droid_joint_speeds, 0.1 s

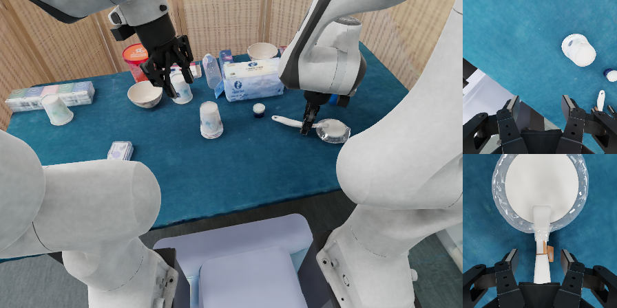R joints -5 11 7 -155 16 168 55, 406 -239 31, 3 9 -100, -91 40 0, 55. L joints 2 -22 -14 -147 -22 116 -99, 355 114 255, -17 -23 -96, 81 -59 0, 55. Camera -201 38 664, 63 -4 -78, -10 -99 -3

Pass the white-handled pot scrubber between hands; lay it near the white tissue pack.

[0.00, 0.02, 0.00, 0.01, 0.01, 0.02, -0.01, 0.36, 0.02, -0.01, -0.02, 0.00, 0.00, -0.01, 0.00, 0.35]
